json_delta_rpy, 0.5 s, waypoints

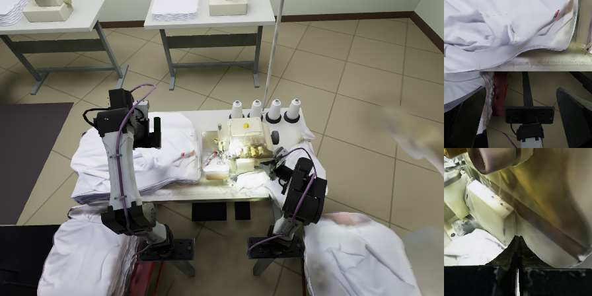R 322 -186 85, 69 72 -12, 72 -69 -2, 0. L 281 251 305, 49 0 -87, 0 -100 0, 87. Camera -195 -23 970, 57 1 -82, -2 -100 -2

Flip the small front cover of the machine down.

{"right": {"position": {"x": 12.0, "y": 7.3, "z": 2.5}, "rotation": {"roll": 0.0, "pitch": -0.3, "yaw": 0.0}}}
